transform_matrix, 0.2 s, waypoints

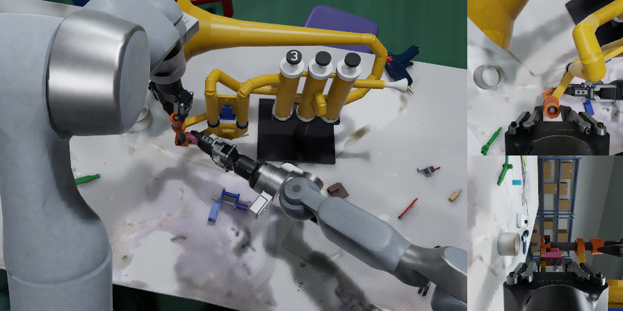R 515 244 171, 36 93 -1, 0 1 100, 35. L 513 276 266, 1 0 -100, -36 -93 -1, 29. Camera 95 58 1046, 41 9 -91, 21 -98 0
right matrix: -0.934 0.000 0.357 0.515 0.357 0.011 0.934 0.244 -0.004 1.000 -0.010 0.171; gripper: 0.035
left matrix: 0.934 -0.358 0.011 0.513 -0.358 -0.934 0.001 0.276 0.010 -0.005 -1.000 0.266; gripper: 0.029

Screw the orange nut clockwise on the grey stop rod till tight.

right gripper: 0.000
left matrix: 0.859 -0.511 0.003 0.510 -0.511 -0.859 0.009 0.278 -0.003 -0.009 -1.000 0.265; gripper: 0.000
